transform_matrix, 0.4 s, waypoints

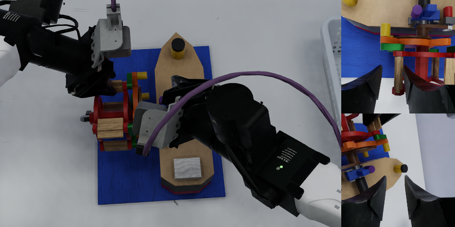R 308 -2 205, 61 70 -38, 65 -16 75, 30. L 348 110 146, 6 -76 -65, -99 -11 4, 32. Camera 4 4 860, 37 0 -93, 2 -100 1
right matrix: -0.458 0.647 0.610 0.308 0.701 -0.158 0.695 -0.002 0.546 0.746 -0.381 0.205; gripper: 0.030
left matrix: 0.105 -0.993 0.056 0.348 -0.645 -0.111 -0.756 0.110 0.757 0.044 -0.652 0.146; gripper: 0.032

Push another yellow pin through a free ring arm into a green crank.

right matrix: -0.085 0.608 0.790 0.287 0.741 -0.491 0.458 -0.062 0.666 0.624 -0.409 0.186
left matrix: 0.060 -0.996 0.071 0.353 -0.640 -0.092 -0.763 0.107 0.766 0.000 -0.643 0.161; gripper: 0.033
